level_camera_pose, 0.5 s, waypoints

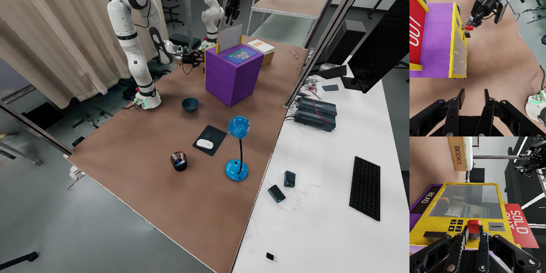R -15 612 1221, 100 4 -1, 4 -100 4, 27. L 193 432 1442, -23 96 -19, -63 0 78, 45. Camera 861, -1 81 59, 100 1 0
R496653555600504499504400504027 L548608611477596481437500578045

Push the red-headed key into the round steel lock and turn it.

R498651554587548486549423540000 L548608611477596481437500578044
